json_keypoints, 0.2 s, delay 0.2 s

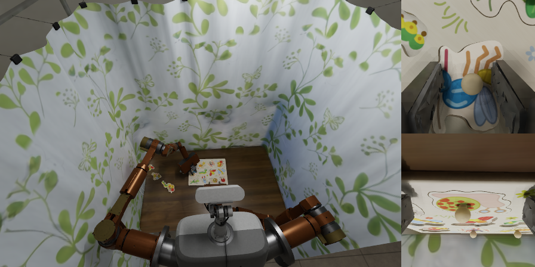R 404 -48 24, 71 -2 -71, 3 100 0, 66. L 503 100 23, -32 -28 -91, -64 76 -1, 27. Camera -125 61 1298, 62 -2 -78, -6 -100 -2
{"right": {"points": [319.4, -44.8, 109.0, 402.9, -90.3, 24.2, 405.8, -4.7, 24.4]}, "left": {"points": [541.7, 133.1, 131.8, 488.2, 117.6, 22.9, 518.8, 81.4, 23.4]}}

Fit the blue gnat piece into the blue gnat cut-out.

{"right": {"points": [319.3, -44.3, 108.6, 401.0, -90.2, 22.4, 404.6, -5.5, 22.5]}, "left": {"points": [540.5, 133.6, 152.2, 487.1, 118.5, 43.3, 517.0, 82.6, 43.6]}}
